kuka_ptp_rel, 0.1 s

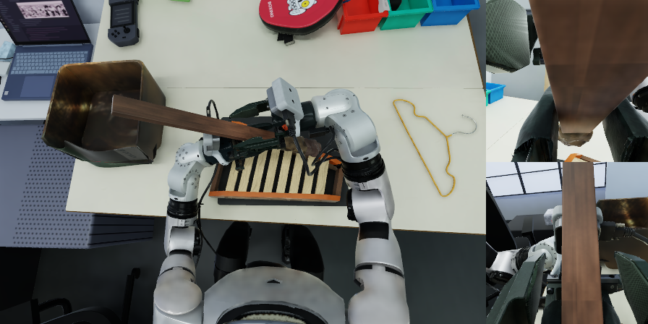R joints -64 -21 13 15 35 45 73, 302 58 283, -16 98 -10, 98 15 -11, 55. L joints -29 19 -3 -3 -42 24 -61, 306 5 249, 19 -92 33, -98 -15 12, 28. Camera 141 10 701, 24 9 -97, 2 -100 -9

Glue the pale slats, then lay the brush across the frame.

R: PTP_REL {A1 0.19, A2 -0.98, A3 -0.30, A4 0.21, A5 0.12, A6 -0.25, A7 0.91}
R: GRIP(56.1)
L: PTP_REL {A1 1.64, A2 1.13, A3 1.22, A4 -1.66, A5 -0.41, A6 0.67, A7 0.79}
L: GRIP(0.0)
